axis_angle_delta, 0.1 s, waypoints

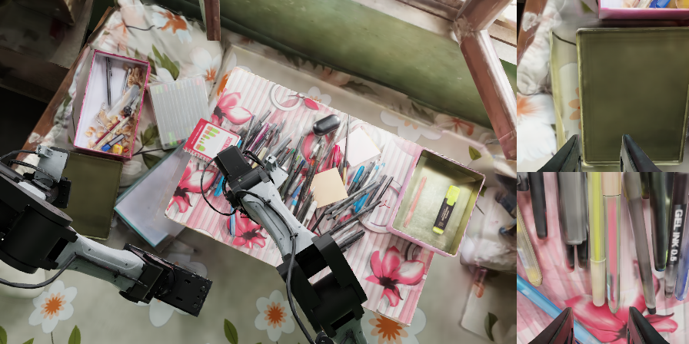R 232 115 51, -1 0 -100, -22 -98 1, 36. L 94 578 20, 26 30 -92, 24 -94 -24, 27. Camera 111 49 1126, 18 8 -98, 40 -92 0

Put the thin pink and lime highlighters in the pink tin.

right position: -0.2 -0.4 -3.6; rotation: -0.70 0.62 0.36 0.5; gripper: 3.6
left position: 0.0 0.0 0.0; rotation: 0.37 -0.31 0.88 0.1; gripper: 2.8
